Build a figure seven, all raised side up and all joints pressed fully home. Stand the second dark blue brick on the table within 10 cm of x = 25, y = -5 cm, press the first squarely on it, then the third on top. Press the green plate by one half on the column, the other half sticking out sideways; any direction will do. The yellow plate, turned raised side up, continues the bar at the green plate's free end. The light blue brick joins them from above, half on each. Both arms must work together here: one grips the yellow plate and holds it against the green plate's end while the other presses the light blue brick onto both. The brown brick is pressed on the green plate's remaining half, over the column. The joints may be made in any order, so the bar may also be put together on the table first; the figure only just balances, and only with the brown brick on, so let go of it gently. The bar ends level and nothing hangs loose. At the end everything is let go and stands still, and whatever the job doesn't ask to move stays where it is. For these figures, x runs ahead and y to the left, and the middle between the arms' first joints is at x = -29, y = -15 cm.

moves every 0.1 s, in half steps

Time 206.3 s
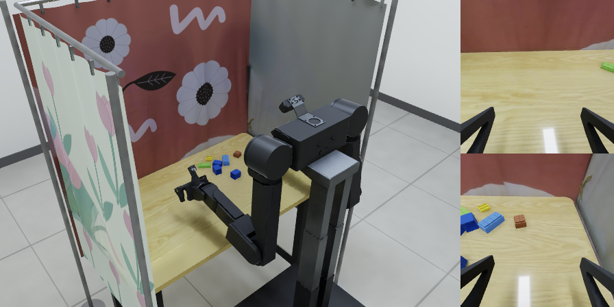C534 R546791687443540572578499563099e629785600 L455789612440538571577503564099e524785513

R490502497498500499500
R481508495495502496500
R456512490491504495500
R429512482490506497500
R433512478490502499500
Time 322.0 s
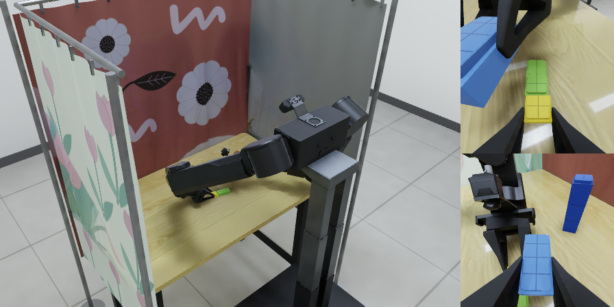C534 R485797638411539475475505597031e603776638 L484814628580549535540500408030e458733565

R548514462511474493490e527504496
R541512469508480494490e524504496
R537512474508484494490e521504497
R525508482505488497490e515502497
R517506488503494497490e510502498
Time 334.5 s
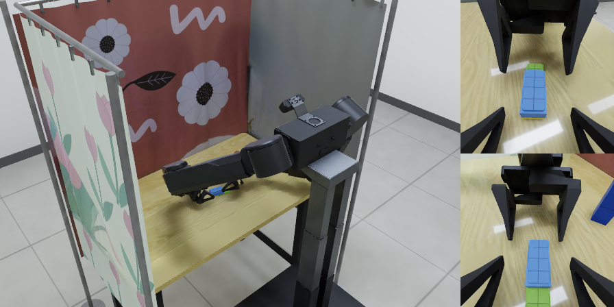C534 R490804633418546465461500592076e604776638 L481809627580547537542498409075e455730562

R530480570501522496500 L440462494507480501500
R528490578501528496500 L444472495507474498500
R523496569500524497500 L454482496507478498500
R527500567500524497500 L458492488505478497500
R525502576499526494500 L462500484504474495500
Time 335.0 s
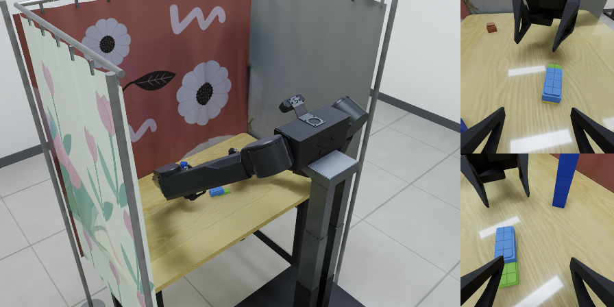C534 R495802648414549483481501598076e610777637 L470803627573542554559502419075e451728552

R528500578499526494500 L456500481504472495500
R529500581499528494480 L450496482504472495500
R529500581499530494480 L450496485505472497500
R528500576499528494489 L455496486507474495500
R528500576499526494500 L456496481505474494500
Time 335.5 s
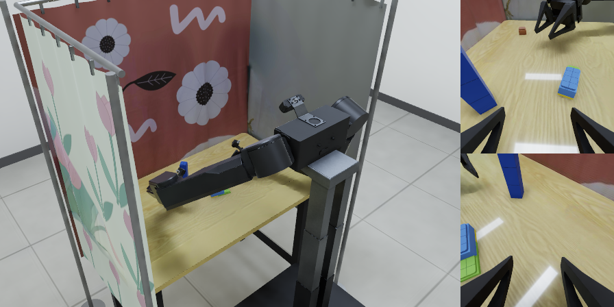C534 R499802665415552502503502600055e612778636 L461801626562536570574503433075e450730543

R530500580501528493500 L453498482504472495500
R530500582501528493500 L453496482503472497500
R527498583499528494500 L453496482504474495500
R528500586501528493500 L454494483507474495500
R526500584501528493500 L453496484504472495500e505514457
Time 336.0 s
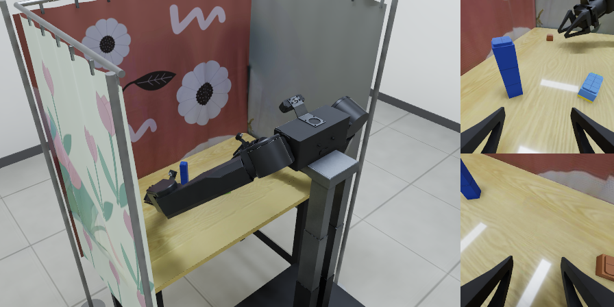C534 R506802683421557522529502596055e613777636 L451799625544528585589502454075e451733534

R523496584499528494500 L459498481503476497500e506514458
R522496583499528494500 L460494482505478497500
R520498579499526494500 L465494486503480497500
R516500568500522497500 L471496488501484498500
R515504557500520497500 L480500486500490500500
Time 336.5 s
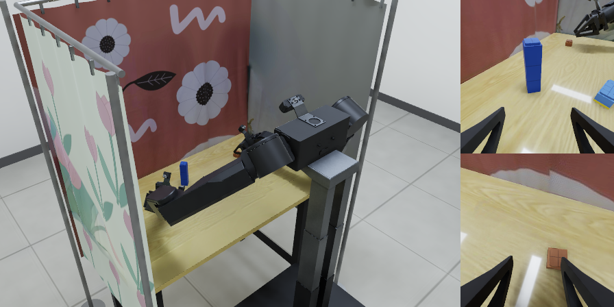C534 R512801701430560539549500587055e610776639 L444798624530524592595500469075e452735528

R511506546498516496500 L485502487500492500500
R503502528497510497500 L487500487
R496506517 L489500488
R493514512500504500500 L489500488
R495520509 L489502491
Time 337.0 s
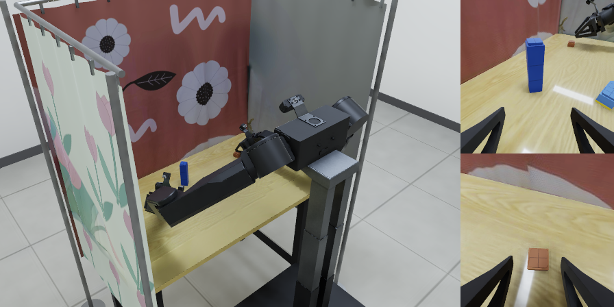C534 R514804707434561544555499584055e609775641 L443797623529523593596500470075e452735527

R491518505 L489502488
R491510505 L491502492
R491510505 L494502495
R490512502
R490514502
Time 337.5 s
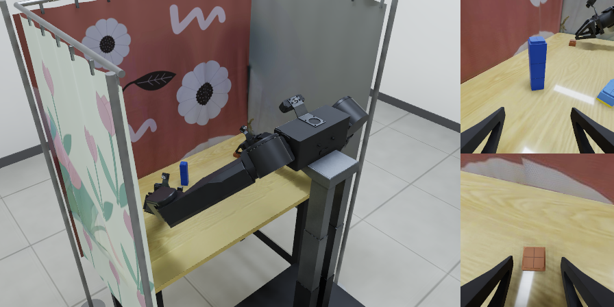C534 R514807708435561545556499583055e609775641 L442798622528524593596501471075e452735526

R490508499
R489500501
R487496500
R487496500
R488498498
R490498499
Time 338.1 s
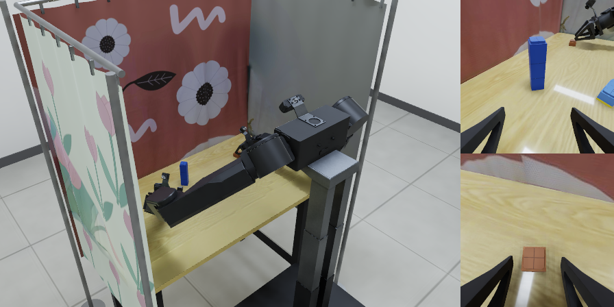C534 R514808709435561545556499583055e608775641 L442798622528524593596501471075e452735526

R493498499
hold
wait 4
R497502500
R496506502
R495514503
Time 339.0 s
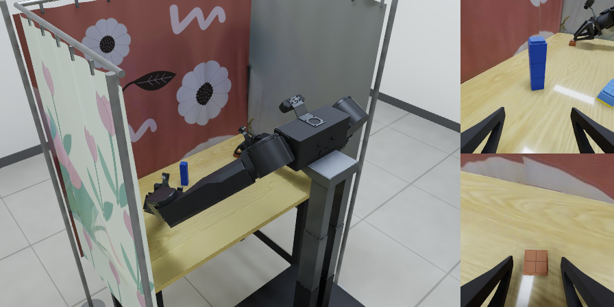C534 R512808709434561545556500583055e607775641 L442798622528524593596501471075e452735526

R495520503
R496518499
R496516499
R494514501
R494514501
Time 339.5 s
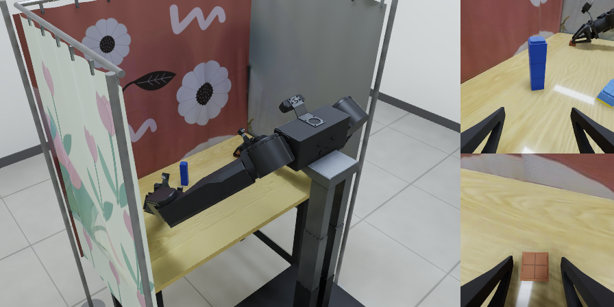C534 R511811710435561545556500583055e605774642 L442798622528524593596501471075e452735526

R496516499
R497516497
R498512499
R500506500
hold
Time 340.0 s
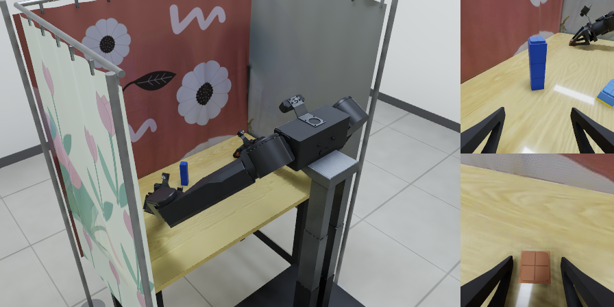C534 R511814710435561545556500583055e604774642 L442798622528524593596501471075e452735526

hold
hold
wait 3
R500500500500502500460
R500500500500502500460
R500500497500500500460
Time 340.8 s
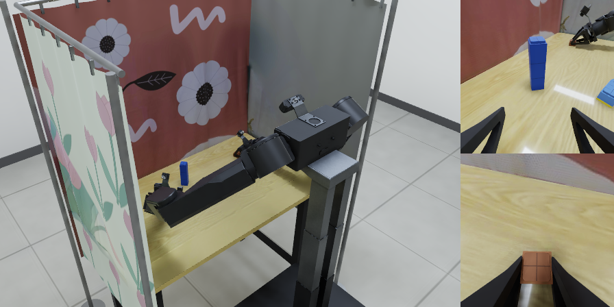C534 R511814710435561545556500583030e604774642 L442798622528524593596501471075e452735526

R501500498500500500471
R503500500500500500471
R503502500498500499471
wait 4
R503484503
R505466504
R502456494503496503490
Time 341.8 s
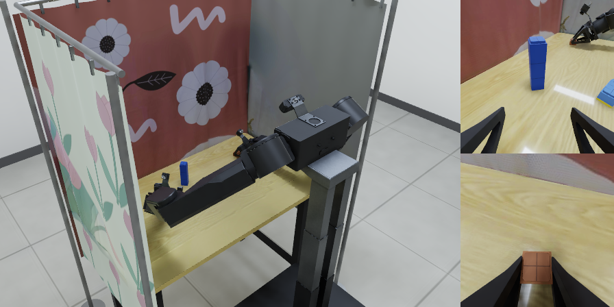C534 R511813709436563543556499583030e604774642 L442798622528524593596501471075e452735526

R498452483503492505490
R499472455502482504490
R503490437502476501490
R512500458501484498490
R510498456503482497490
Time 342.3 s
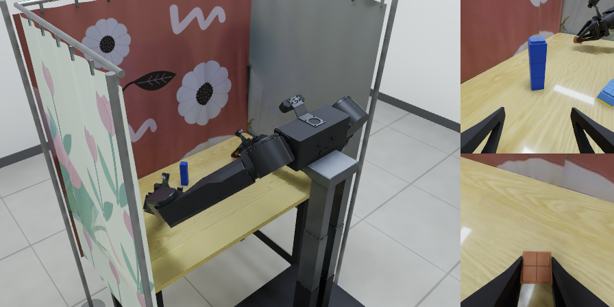C534 R507806697428561534543501590030e608776639 L442798622528524593596501471075e452735526

R504492446503474500490
R504494439503474500490
R508500437501474498490
R505498431501472498490
R504496439504474498490
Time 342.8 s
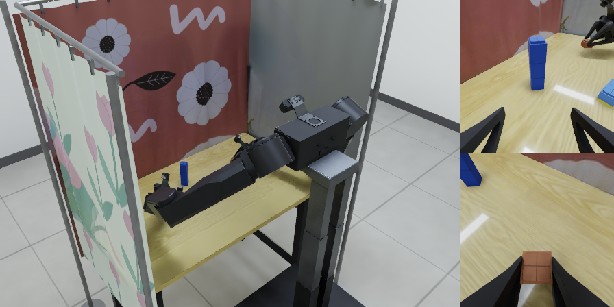C534 R505805679422561514518501598030e612776638 L442798622528524593596501471075e452735526

R503496437503474500490
R504498433503474500490
R506500437501474498490
R505500434501474498490
R504498436501474498490
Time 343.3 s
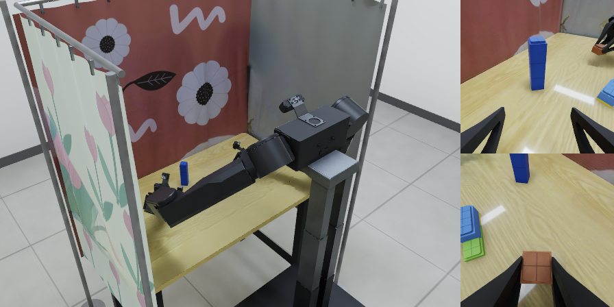C534 R503803662421560495495500600030e614777638 L442798622528524593596501471075e452735526

R505498434501474498490
R505500434503474500490
R505500431501472498490
R504502436501474498490
R502504447501478498490
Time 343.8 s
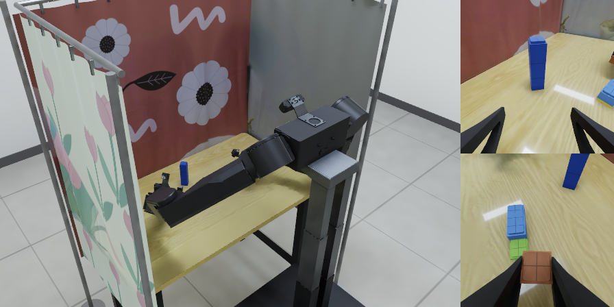C534 R503803644424561477471500596030e613776638 L442798622528524593596501471075e452735526

R499502457500482500490
R497500463500484500490
R496500476502490501490
R492504488502494501490
R489508491500494500490
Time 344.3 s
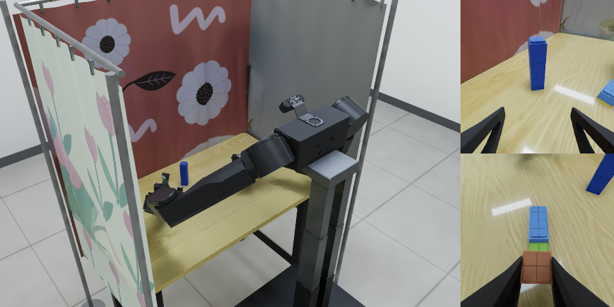C534 R503805637427562470462500592030e613776639 L442798622528524593596501471075e452735526

R488510493
R488506495
R489506494
R488510495
R487512497
